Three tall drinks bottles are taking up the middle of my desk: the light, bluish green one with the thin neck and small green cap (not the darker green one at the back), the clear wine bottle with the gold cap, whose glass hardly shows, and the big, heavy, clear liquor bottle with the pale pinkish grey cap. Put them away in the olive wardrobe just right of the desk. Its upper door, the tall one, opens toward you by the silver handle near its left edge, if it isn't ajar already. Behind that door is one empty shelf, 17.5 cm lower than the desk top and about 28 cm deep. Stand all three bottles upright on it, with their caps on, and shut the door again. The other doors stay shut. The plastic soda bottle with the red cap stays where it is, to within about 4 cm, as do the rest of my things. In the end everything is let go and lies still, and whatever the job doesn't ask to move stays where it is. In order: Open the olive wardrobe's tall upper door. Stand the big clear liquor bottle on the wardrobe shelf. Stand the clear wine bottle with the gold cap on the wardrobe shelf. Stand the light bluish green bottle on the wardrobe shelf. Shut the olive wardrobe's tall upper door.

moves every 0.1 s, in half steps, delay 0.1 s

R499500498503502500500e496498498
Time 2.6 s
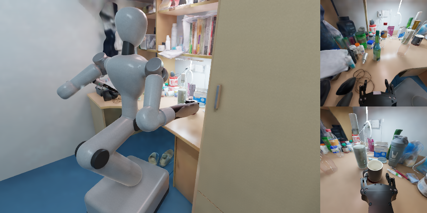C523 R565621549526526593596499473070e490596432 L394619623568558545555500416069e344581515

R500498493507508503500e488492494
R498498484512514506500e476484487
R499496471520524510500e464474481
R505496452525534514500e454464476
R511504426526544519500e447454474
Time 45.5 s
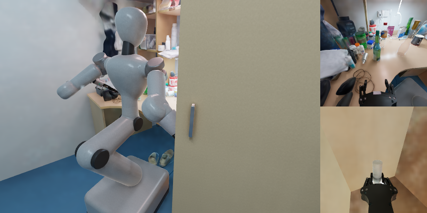C523 R616632404596509527527500404032e500576417 L394619623568558545555500416069e344581515

hold
R502498499500500500516
R500498500500500500516
R500500500500500500514
R494510502
R496510501
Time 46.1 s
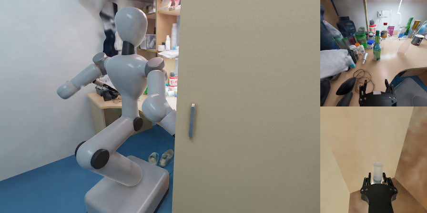C523 R616630404596508527527499404046e500576417 L394619623568558545555500416069e344581515

R496508501
R498506501
R476508490500504500523
R454510481500508497523
R436510472500512497516
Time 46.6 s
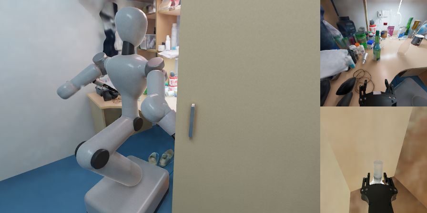C523 R612632402597507525525499403065e497576417 L394619623568558545555500416069e344581515

R431510473500512497500
R430510474499512498500
R431510476499512498500
R429510477499512498500
R428512475500512500500
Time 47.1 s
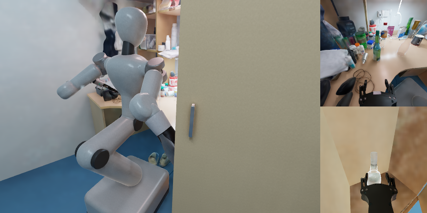C523 R595634396599505514514499401068e485575418 L394619623568558545555500416069e344581515

R451508483500508500500
R451508483498506501500
R440508484498506501500
R426512479497508502500
R451508486498506501500
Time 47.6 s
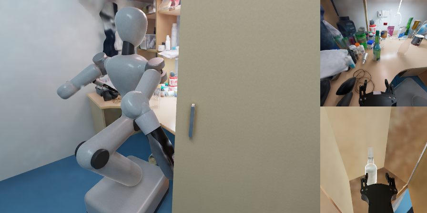C523 R580637391600506507507497400068e475573419 L394619623568558545555500416069e344581515

R450506492498502504500
R438504495496500505500
R423508489495500506500
R448504493
R450502506496496505500
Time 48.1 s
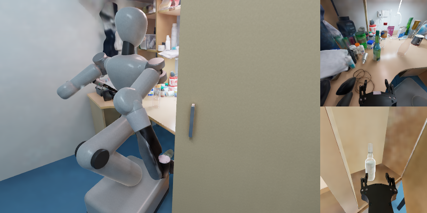C523 R566639389599510506507495400068e467570421 L394619623568558545555500416069e344581515

R442502522496490508500
R430504526495490511500
R453500516496494505500
R462498530498490504500
R460498551499486506500
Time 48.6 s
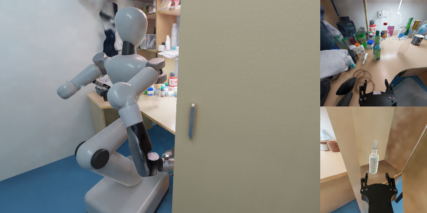C523 R554639396598516514515493401068e461565423 L394619623568558545555500416069e344581515

R452500556500484507500
R467498536501490504500
R473498541501488502500
R471498560501484502500
R467500568502482503500
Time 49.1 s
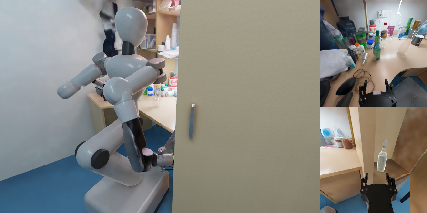C523 R545639409594520527528494404068e457561424 L394619623568558545555500416069e344581515

R477498543502488503500
R484498546504488502500
R483498562506484501500
R482498574507482500500
R488500548504488499500
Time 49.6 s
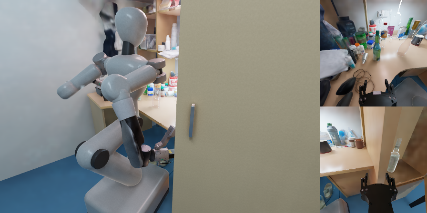C523 R540639424589521540541499409068e454558425 L394619623568558545555500416069e344581515

R494498551504490499500
R498498566507488500500
R497496576510484500500
R498498548506490501500
R506496550506490501500
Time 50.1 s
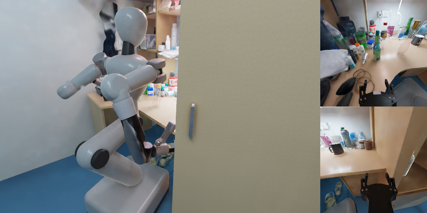C523 R539639438585518550550504413068e454558425 L394619623568558545555500416069e344581515

R511492563507490500500
R515490576512488499500
R509494550507492500500
R509490550507492500500
R511486563510492500500e513492488
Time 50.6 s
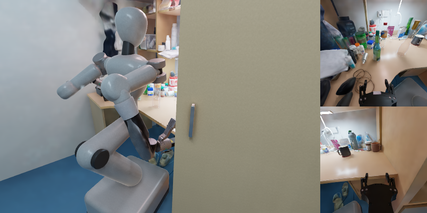C523 R541638452581515557556509418068e455558425 L394619623568558545555500416069e344581515

R513482574511490502500e518492484
R507486551507492503500
R506484547507494500500
R507480559508492501500
R510476569511492502500e516494488
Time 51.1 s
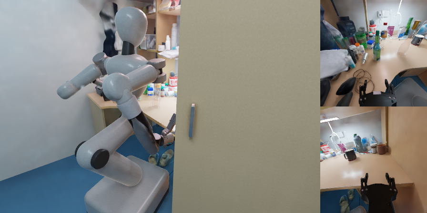C523 R543634467576512563562516423068e457557423 L394619623568558545555500416069e344581515

R506480550507494500500e521492485
R500482542506494501500
R501482536506494501500
R503484535506496501500
R503488528504498499500
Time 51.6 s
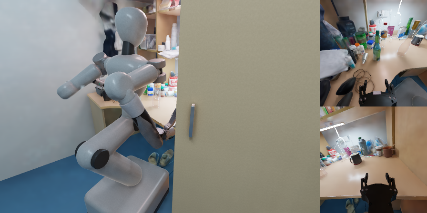C523 R545629477573509567565521427068e459555421 L394619623568558545555500416069e344581515

R502488523504498499500e517494490
R503490518e522492487
R500492517501496502500
R499492516
R500494514503498500500
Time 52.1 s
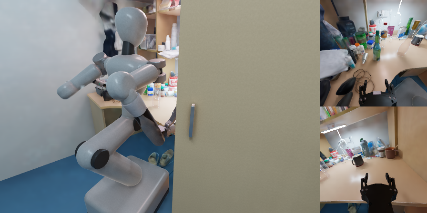C523 R545627482572508569566522428068e462555420 L394619623568558545555500416069e344581515

R502494513
R501494512
R500496507
Re511498495
Re511498495
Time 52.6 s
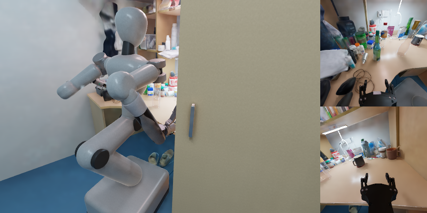C523 R545626484572507569566523428068e462555419 L394619623568558545555500416069e344581515

hold
hold
hold
R499502516503496500500e509506496
R496508560509488506500e520524493
R487512620517478513500e533550494
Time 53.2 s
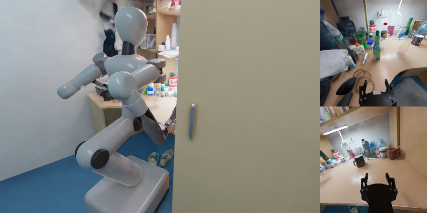C523 R545628488570507571568526431068e466558419 L394619623568558545555500416069e344581515

R478502676522466514500e549574497
R460484716525456511500e566592502
R440460739524448510500e581604511
R418436743520442503500e595608523
R401414726514438492500e606604535
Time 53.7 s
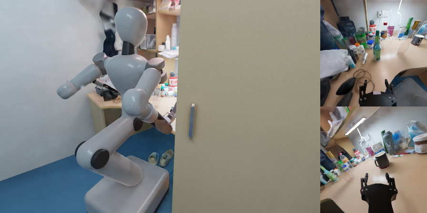C523 R531624540536501593584543468068e481577421 L394619623568558545555500416069e344581515

R388404698509438481500e614596546
R385402663506444471500e617582557
R390408625502452462500e615564561
R406420592500460458500e607546561
R426432565498470460500e595530557
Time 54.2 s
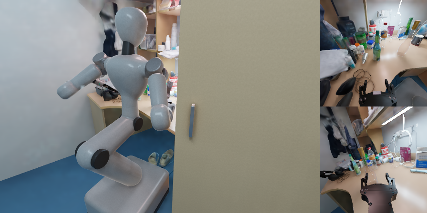C523 R504605578490499599597520510068e506595432 L394619623568558545555500416069e344581515

R447448543498480462500e579518549
R464462528501486470500e560508536
R479478515502492482500e536504523
R492490506501496492500e517500510
R498496501
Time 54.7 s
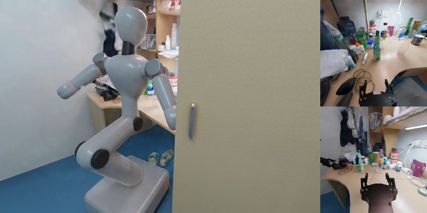C523 R496597584479503598598499521068e520599441 L394619623568558545555500416069e344581515

hold
hold
hold
R494498529498500501481
R489498557497500502481
R486490574498500501487
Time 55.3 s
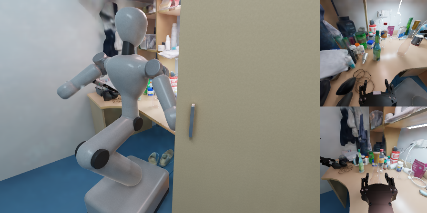C523 R495598589479505598598500521053e520602446 L394619623568558545555500416069e344581515

R486490576500498500500
R490490551
R492494540500498500500
R489500543
R492496530500498500460
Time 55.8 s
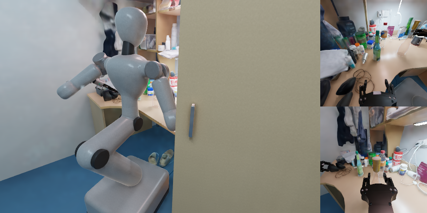C523 R492597603477507597597500523051e519610460 L394619623568558545555500416069e344581515

R497496512500500500460
R498500501500500500460
R498500501500500500479
R500500500500500500478
R500500500500500500478
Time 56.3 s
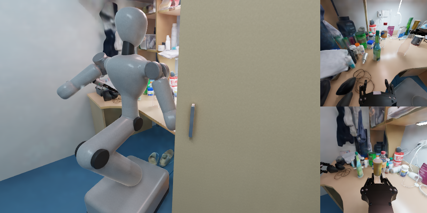C523 R492597604477507597597500523022e519611464 L394619623568558545555500416069e344581515

R502480499499498498490
R503460498500496497490
R503432493505494497490
R502412489507492495490
R500436493506494498490
R502466499506498498490
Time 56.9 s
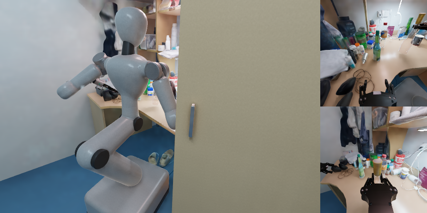C523 R492586603473508596596498528022e522610466 L394619623568558545555500416069e344581515

R500488500
R500488500
R500490500
R500490500
R500490500
R500492500
R500494500
hold
